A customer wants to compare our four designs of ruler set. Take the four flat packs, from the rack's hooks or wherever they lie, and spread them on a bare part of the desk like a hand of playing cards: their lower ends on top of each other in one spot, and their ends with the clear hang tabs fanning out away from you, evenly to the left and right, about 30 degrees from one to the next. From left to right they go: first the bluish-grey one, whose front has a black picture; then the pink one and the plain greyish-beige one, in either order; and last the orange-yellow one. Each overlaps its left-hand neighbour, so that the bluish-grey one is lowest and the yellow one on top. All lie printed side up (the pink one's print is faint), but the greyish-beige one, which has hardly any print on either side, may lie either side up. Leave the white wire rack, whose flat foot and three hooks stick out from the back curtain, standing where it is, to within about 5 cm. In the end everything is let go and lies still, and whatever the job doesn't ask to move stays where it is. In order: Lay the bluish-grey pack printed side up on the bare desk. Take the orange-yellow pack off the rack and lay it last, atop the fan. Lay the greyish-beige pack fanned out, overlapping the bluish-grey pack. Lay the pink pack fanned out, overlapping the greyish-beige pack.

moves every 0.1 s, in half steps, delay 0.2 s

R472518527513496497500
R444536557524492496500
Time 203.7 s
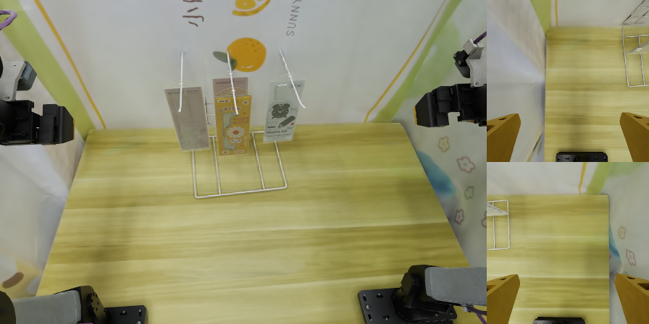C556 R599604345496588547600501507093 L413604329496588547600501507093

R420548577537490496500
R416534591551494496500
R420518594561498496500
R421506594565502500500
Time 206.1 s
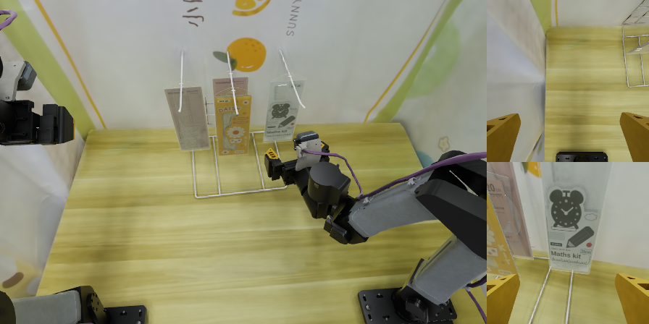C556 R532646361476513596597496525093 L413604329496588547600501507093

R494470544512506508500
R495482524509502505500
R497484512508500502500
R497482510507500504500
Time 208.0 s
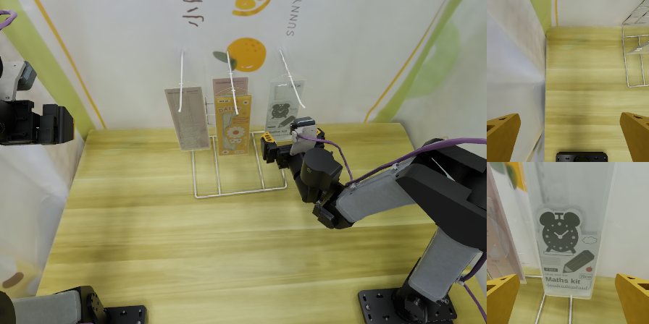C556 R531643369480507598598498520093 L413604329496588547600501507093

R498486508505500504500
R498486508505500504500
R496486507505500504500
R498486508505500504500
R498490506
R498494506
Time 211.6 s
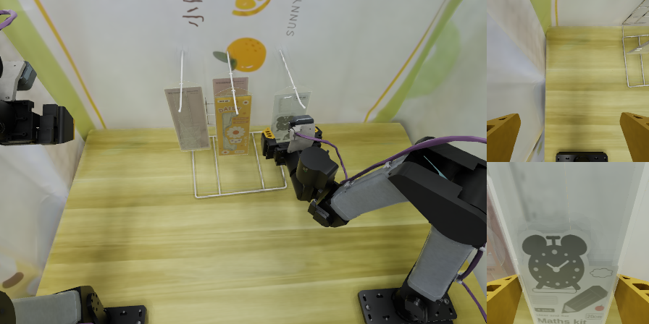C556 R531641369485505599599499515085 L413604329496588547600501507093

R518488443498506506490
R520490443498506506490
R520490452498506506490
R520490460498506506490
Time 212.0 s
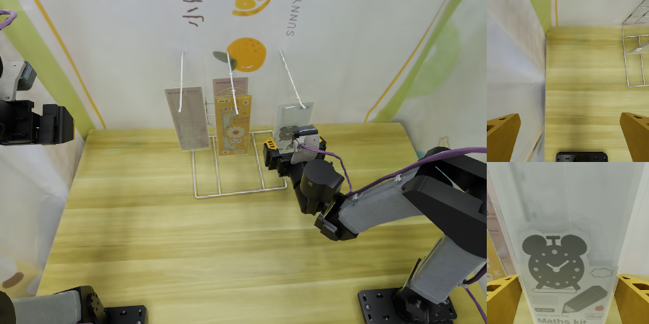C556 R532641360484506599599499516085 L413604329496588547600501507093

R518484466501506502490
R517478468504506499490
R517476461504504499490
R519474455504504499490
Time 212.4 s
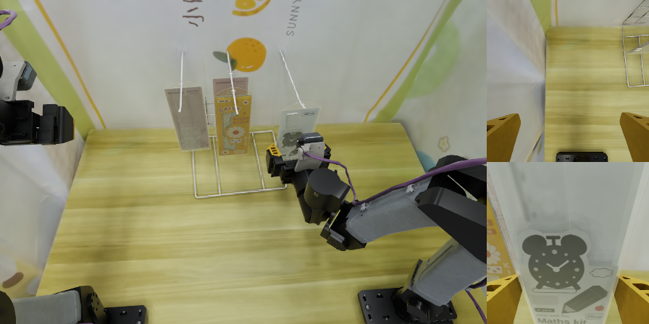C556 R533639356485505599599500515085 L413604329496588547600501507093

R518476457504504501490
R519480464504506501490
R520494466500506500490
R519504462498506501490
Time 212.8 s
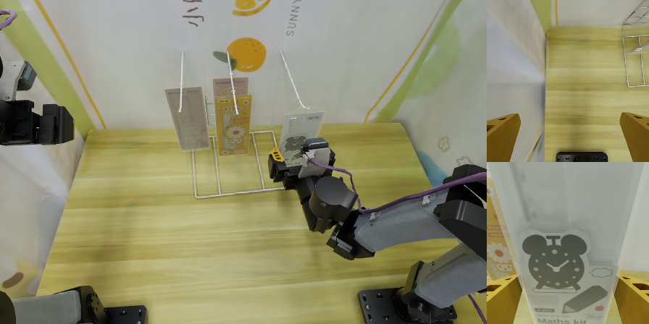C556 R534636350484502599599501516085 L413604329496588547600501507093

R520508458497506503490
R518512457497506503490
R522512460497506503490
R522508460496506505490
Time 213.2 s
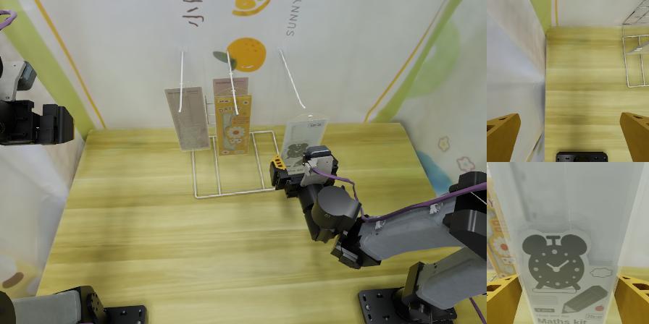C556 R535638346484503599599499516085 L413604329496588547600501507093

R513504477499504504490
R502504492498502501490
R502506499
R502506499
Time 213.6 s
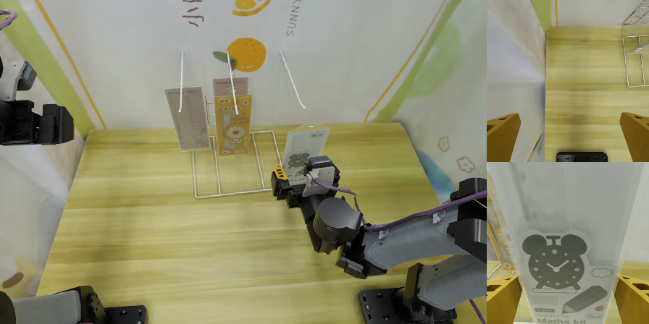C556 R535639341484505599599499516085 L413604329496588547600501507093

R501506498
R502506499
R502506499
R502506499
R501506496
R501506496
R502504499
R502504499
R502504499
hold
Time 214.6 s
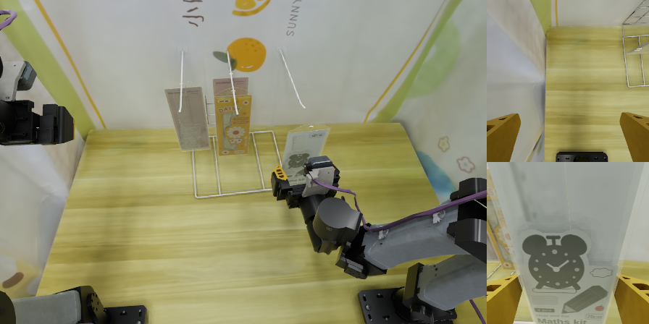C556 R535640341484505599599499516085 L413604329496588547600501507093

hold
hold
hold
hold
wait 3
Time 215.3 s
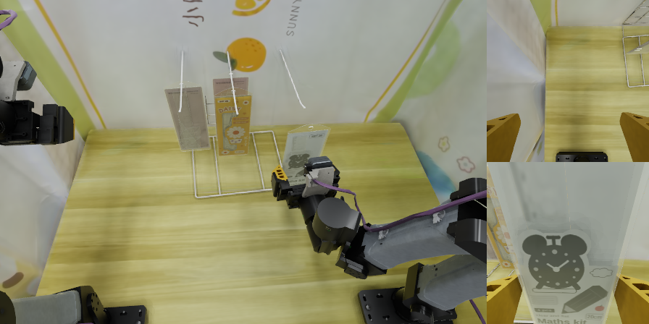C556 R536640341485506599599499515085 L413604329496588547600501507093

hold
R498496499
R474508495491490493490
R450518492483482487490
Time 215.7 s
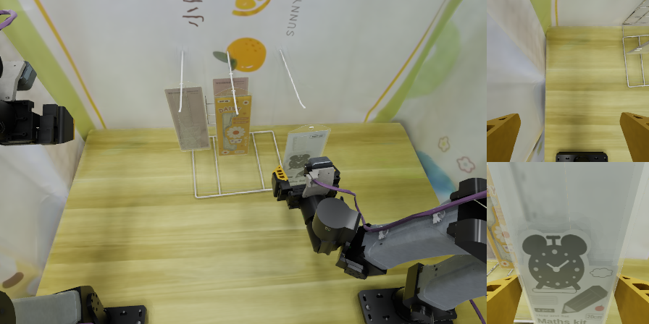C556 R536640341485506599599499515085 L413604329496588547600501507093

R427524488474474480490
R416524481469468479490
R416530472463464475490
R422536466458462473490
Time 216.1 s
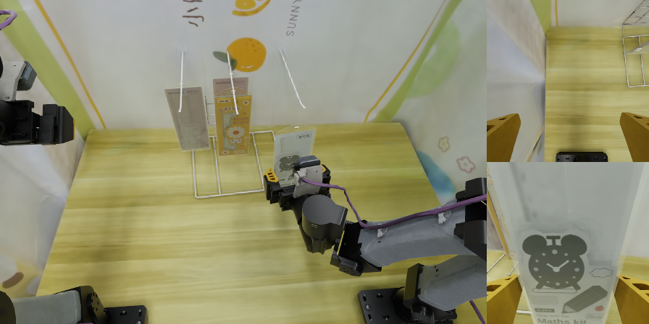C556 R529642341481514597598494520085 L413604329496588547600501507093

R431540456454462470490
R437542449450462469490
R445544437447464468490
R451546430443466465490
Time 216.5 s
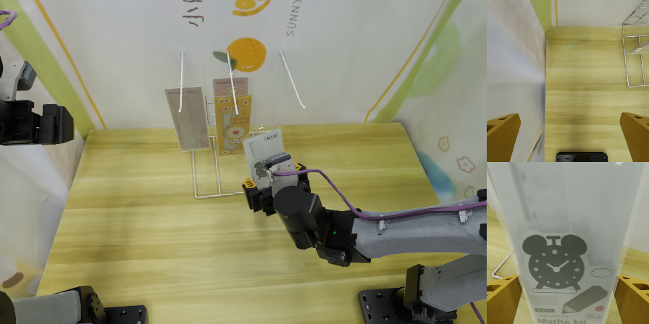C556 R516645337469534589592488537085 L413604329496588547600501507093

R461556418438466462490
R470570408433468456490
R482590395427470448490
R493600384423472441490
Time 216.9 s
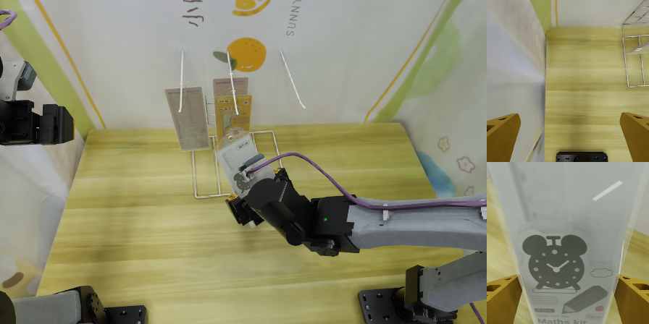C556 R506646329462557573583487554085 L413604329496588547600501507093

R506596375421476440490
R514588371422478438490
R523576365420482438490
R529566361420484438490
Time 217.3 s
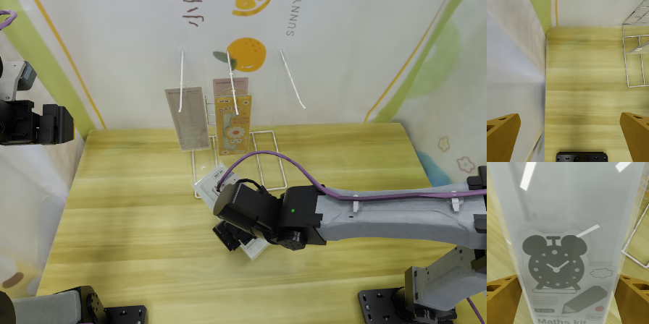C556 R500657315471585545572489568085 L413604329496588547600501507093

R535562377430488445490
R541562393443492453490
R543570427460496464490
R538576453472500475490
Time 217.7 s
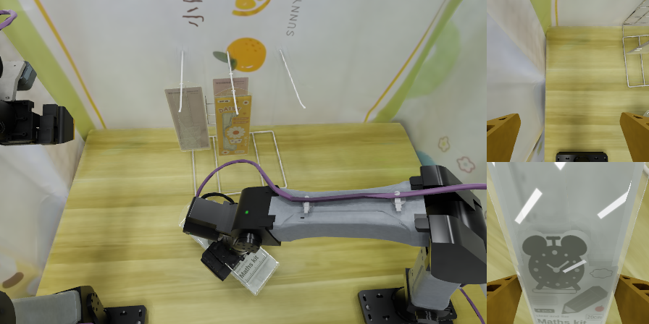C556 R498665299490598514564496577085 L413604329496588547600501507093

R529568471480500484490
R525566478485500487490
R518552482488500490490
R515538485490500493490
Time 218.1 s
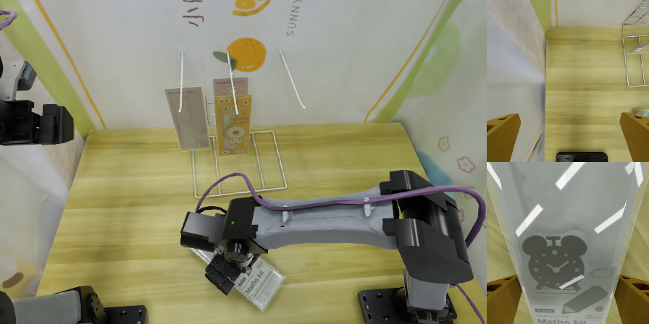C556 R501673293499600505563497578085 L413604329496588547600501507093

R515526485489500495490
R517524484490500493490
R519524485490500493490
R521524485490500491490
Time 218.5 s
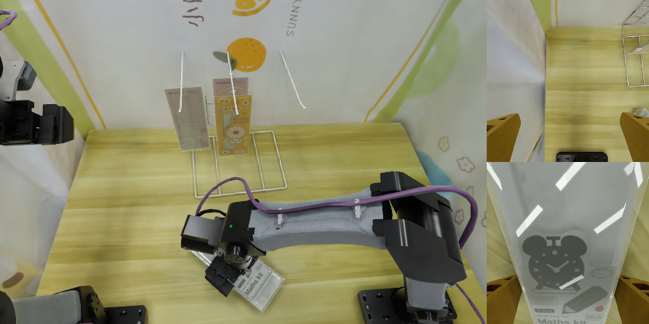C556 R500676293499600504563497578085 L413604329496588547600501507093

R521524485490500491490
R521522485488500490490
R521522485488500490490
R521522485490500491490
R521522485490500491490
R521522485490500491490
R521522485490500491490
R521522485490500491490
R521522485490500491490
R518520486490500491490
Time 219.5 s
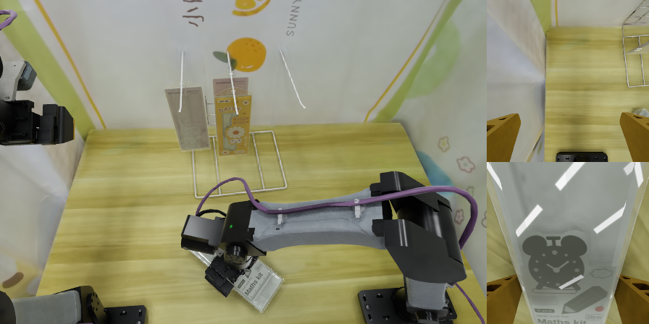C556 R500676293499600504563498578085 L413604329496588547600501507093

R515516490491500493490
R510508494495502496490
R509504498
R506502500
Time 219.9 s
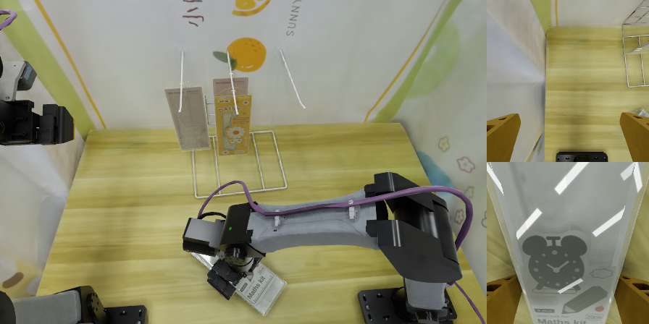C556 R502678291501600501563499578085 L413604329496588547600501507093

R504502499
R504500501
R504500501
R504500501
R504500501
R504500501499500498514
R504500501499500498509
R504500501499500498508
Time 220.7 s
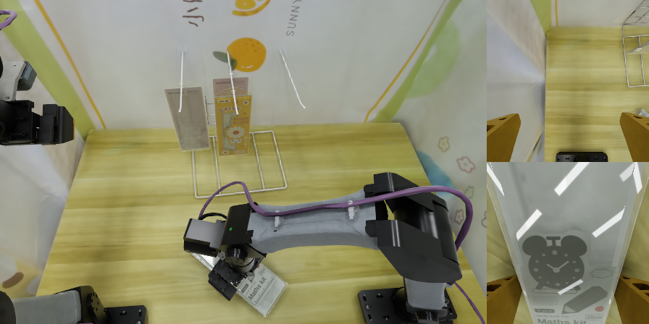C556 R502678291502600500563499578085 L413604329496588547600501507093

hold
hold
hold
R500486500499500502500
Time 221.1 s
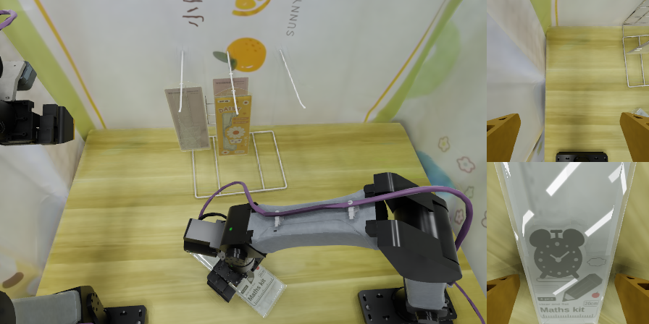C556 R502678291502600500563499578093 L413604329496588547600501507093

R494474500501500504500
R494450500
R492426500502500507500
R489402509507500510500
R489386516511500513500
R481402553532504528500
R473428588551508541500
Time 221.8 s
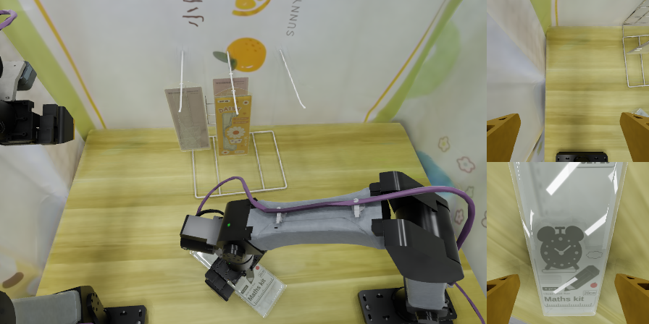C556 R501672291501600500563499578093 L413604329496588547600501507093

R469450616567510548500
R460462636577514553500
R446452647581518558500
R440434647586518564500
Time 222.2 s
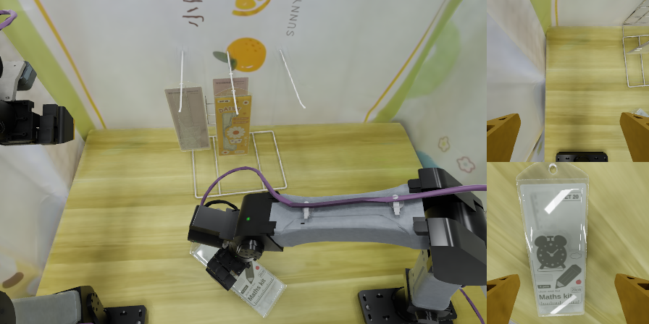C556 R501667298490598516565494576093 L413604329496588547600501507093

R442416639586520564500
R447400635585522566500
R454388626583526565500
R466380619582530563500
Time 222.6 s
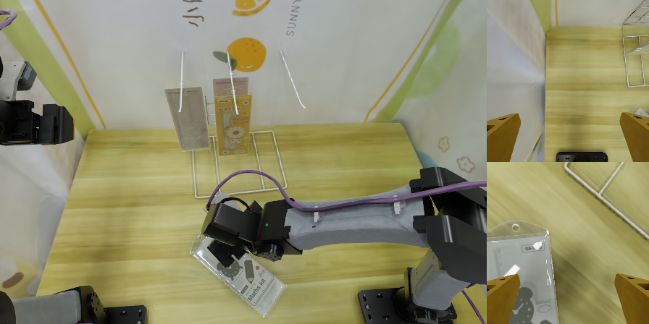C556 R498669316473582550572483567093 L413604329496588547600501507093

R477372610578532562500
R488368601576534561500
R504370590571538559500
R514376583567540556500
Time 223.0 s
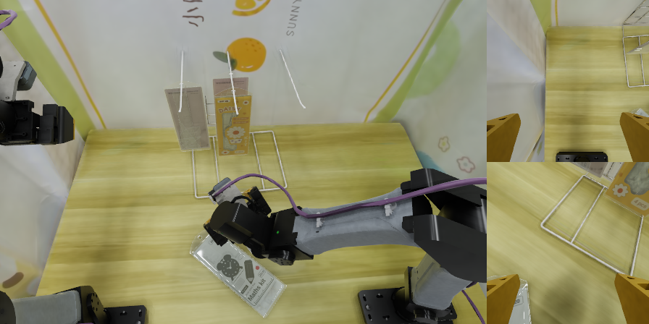C556 R495664327464560571580481557093 L413604329496588547600501507093

R527384574561542555500
R540392565558544552500
R542400566549540547500
R539406567541536545500
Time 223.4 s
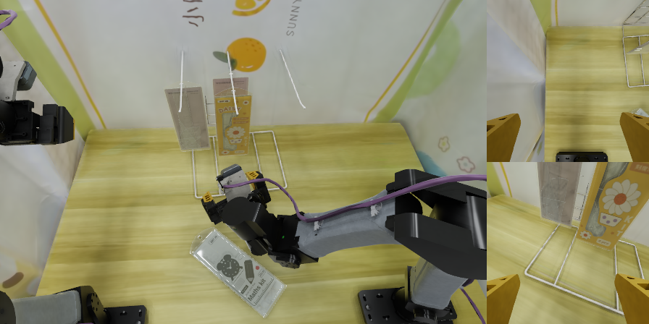C556 R496653338466528590591486539093 L413604329496588547600501507093

R530422577530528535500
R523436581522522527500
R509444577517520519500
R499446568516516517500
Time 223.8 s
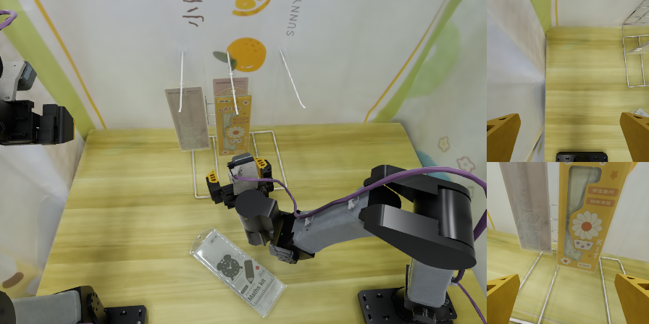C556 R500648348475513596596492526093 L413604329496588547600501507093

R496454543515510515500
R500460523511506513500
R503462513511504513500
R501462511511504513500
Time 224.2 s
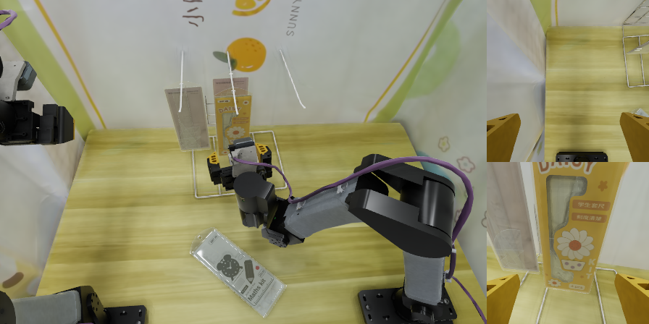C556 R499646355480510597598494521093 L413604329496588547600501507093

R503462511511504513500
R503462511509504513500
R503464511509504513500
R503464511509504513500
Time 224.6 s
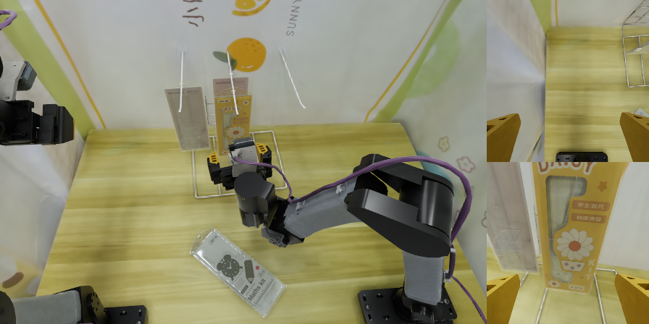C556 R499645356480509597598494521093 L413604329496588547600501507093

R503464511509504513500
R503464511509504513500
R503464511509504513500
R502466509509504511500
R500470506507504510500
R501480502505502505500
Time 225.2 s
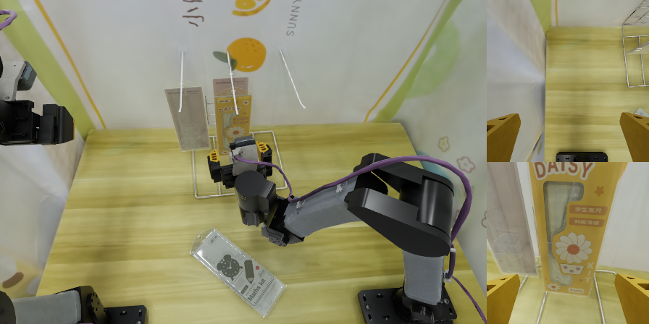C556 R499644356480508598598496520093 L413604329496588547600501507093

R502488501
R502492501
R502492501
R502492501
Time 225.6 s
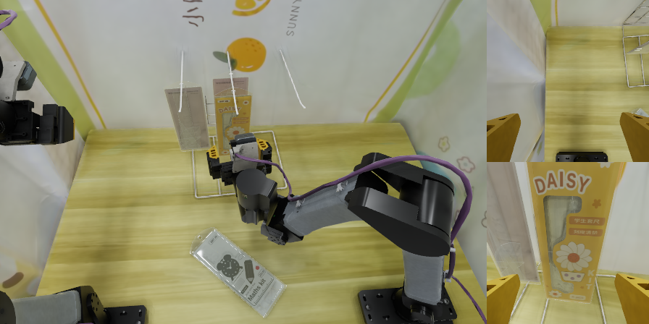C556 R499642357480505598598497520093 L413604329496588547600501507093

R502492501
R502492501
R502492501
R502494501
R502494501
R502496501
R502496501
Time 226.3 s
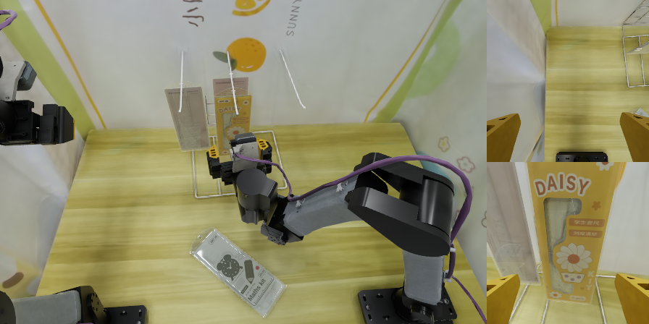C556 R499641357480505598598498520093 L413604329496588547600501507093

R501496511501504504500
R500496521500506508500
R499498527501508511500
R498506529500508508500
R499512527499506504500
R499510527500506500500
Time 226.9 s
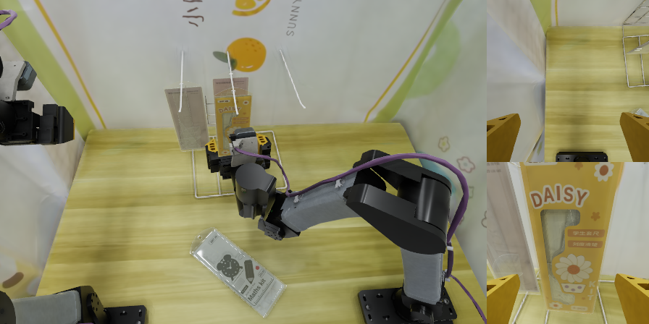C556 R498640360482503598598500518093 L413604329496588547600501507093

R501508527500508500500
R499508527500506500500
R501510527500506500500
R501512527501508498500
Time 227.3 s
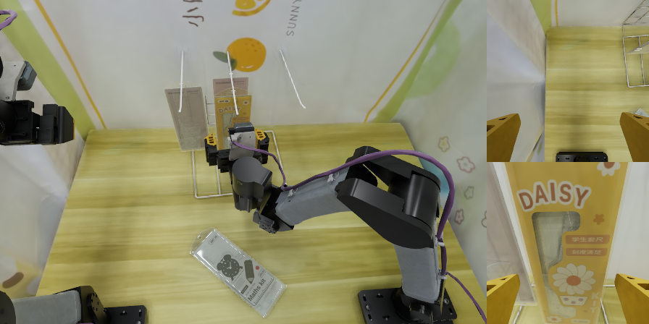C556 R498640365485502599599502515093 L413604329496588547600501507093

R500512516
R498512506
R505504495498502499473
R510498493499504502473
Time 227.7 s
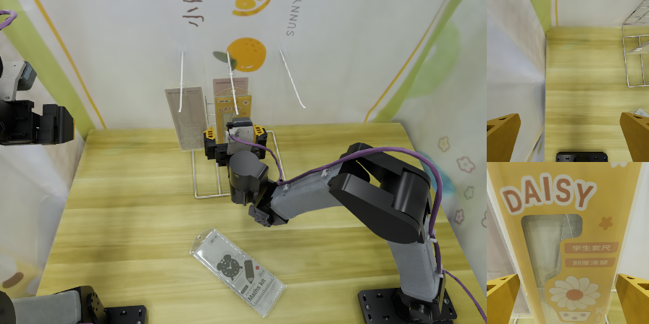C556 R497640368487501599599502513093 L413604329496588547600501507093

R513494489499506504484
R518490486499506504484
R517488476499504504484
R516488467
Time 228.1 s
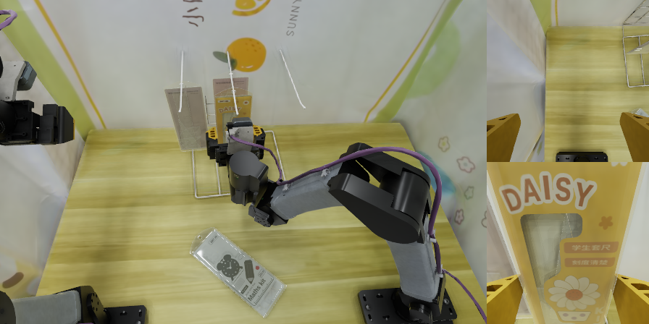C556 R498640368488501599599502512083 L413604329496588547600501507093

R519488455
R520490445497504503490
R520490437496504505490
R520490435496504505490
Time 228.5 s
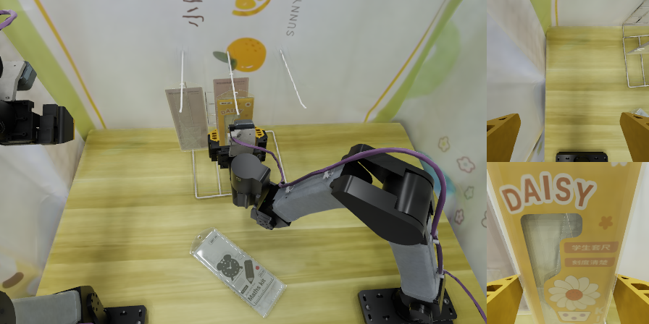C556 R499640366488501599599502512083 L413604329496588547600501507093

R520490437496504505490
R520490437496504505490
R520488445496504505490
R519488454496504505490
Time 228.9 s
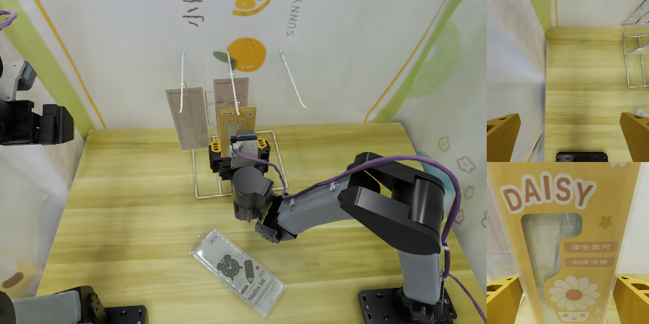C556 R500640358488502599599502512083 L413604329496588547600501507093

R518480459499504502490
R518474459500504500490
R520470452
R520468445
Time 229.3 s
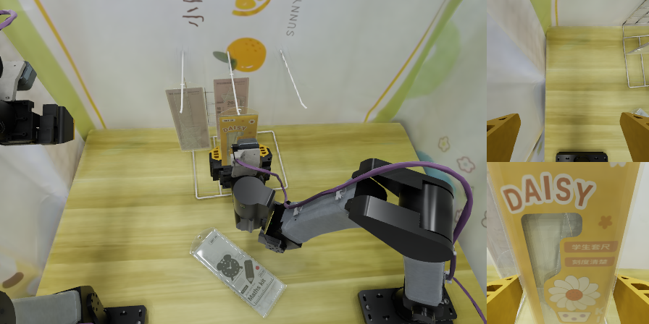C556 R500639352488502599599502512083 L413604329496588547600501507093

R520472450
R520478458
R522492460
R520504458498504499490
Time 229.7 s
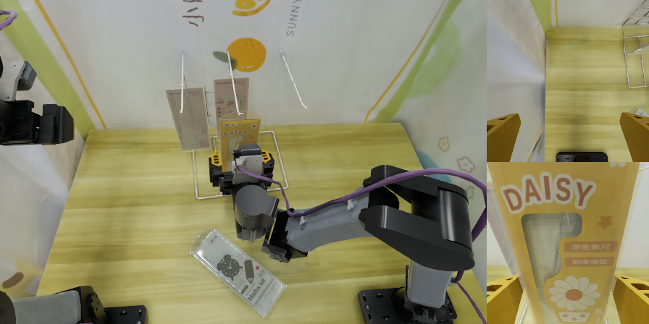C556 R501635346488501599599504512083 L413604329496588547600501507093

R519510454
R519510454498504501490
R519506455
R518504457496504505490
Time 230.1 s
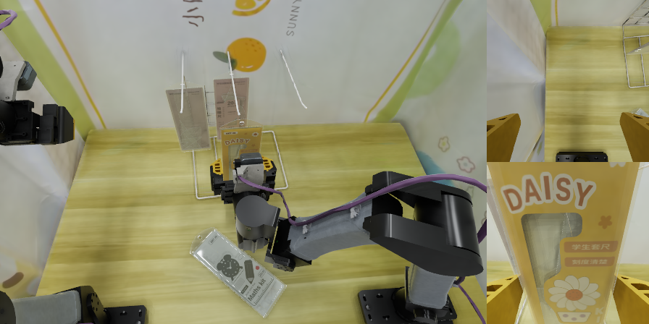C556 R502637341489502599599502511083 L413604329496588547600501507093

R508508473498500501490
R495514488497496497490
R497512495
R497512495
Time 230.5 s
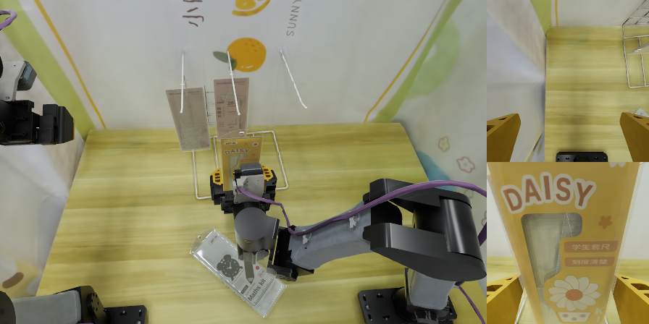C556 R502638337489502599599502511083 L413604329496588547600501507093

R498512493
R496512493
R496512493
R496510493
R498512493
R498512493
R498512493
R496512493
R496512493
R497510495
R499510496
R497510495
R497510495
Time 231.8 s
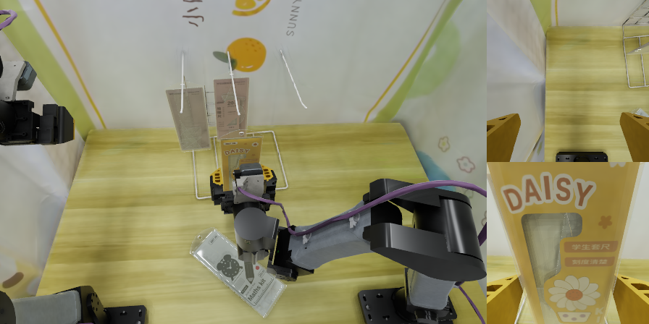C556 R502639337489503599599501511083 L413604329496588547600501507093

R497510495
R499510496
R499510496
R499508496
R499508496
R499506496
R499506496
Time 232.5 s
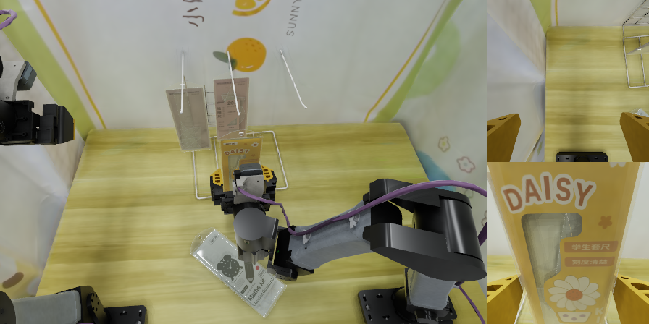C556 R502639337489503599599501511083 L413604329496588547600501507093

R499506496
R499506496
R499506496
R499506496
R499504496
R499502496
R499502496
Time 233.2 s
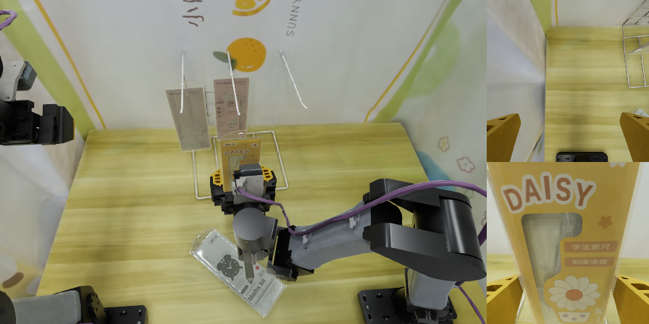C556 R502639337489504599599501511083 L413604329496588547600501507093

R499502496
R527516514490502499490 L522518531511504505500
R556532530480504496490 L544536564524508509500
R575536542471502494490 L564548589536508512500
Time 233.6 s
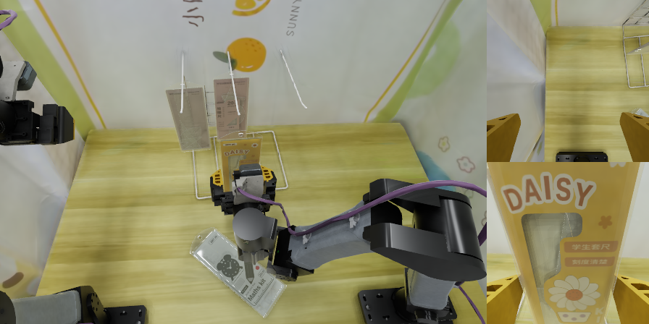C556 R502640337489504599599500511083 L413604330496588547600501507093

R585526551464504496490 L564536603550504514500
R579518543457502498490 L559520608561498513500
R576526532453500497490 L559512608566496510500
R586532520448502494490 L559506602569494507500
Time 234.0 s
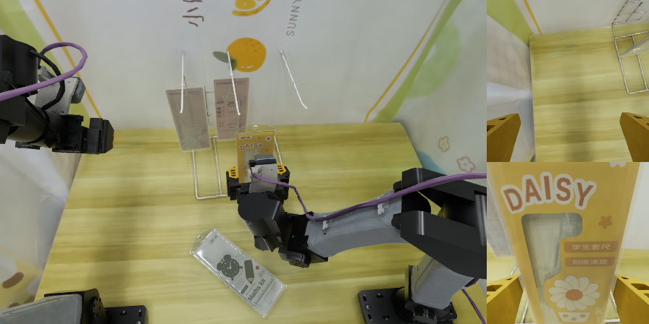C556 R512644344491518598600499510083 L425618338498585553600504496093

R596534515443506494490 L562502596569492505500
R615530505438512497490 L563494584568490501500
R625522498437518501490 L566488577569490499500
R642514484438530505490 L563484565568490494500
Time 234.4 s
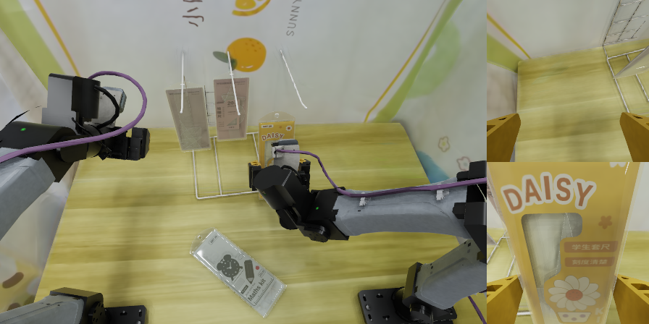C556 R526649349494542590600498507083 L437629349497572569599511494093

R651512472440536508490 L563488555567490492500
R661510458442544508490 L560492544563490491500
R667506447443550509490 L561492534561490488500
R662494435449556511490 L559484521560490486500
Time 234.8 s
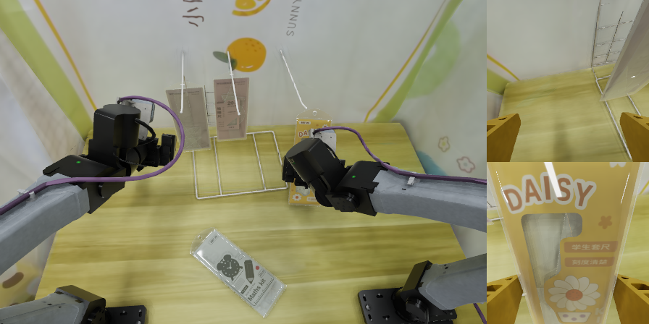C556 R551652348509570571599501487083 L450637355498552585599514494093

R658484426451558511490 L557476512559490483500
R649466413454558514490 L554472499558490479500
R642454403458558517490 L550470491556490478500
R591462422470538512490 L547470480553492475500
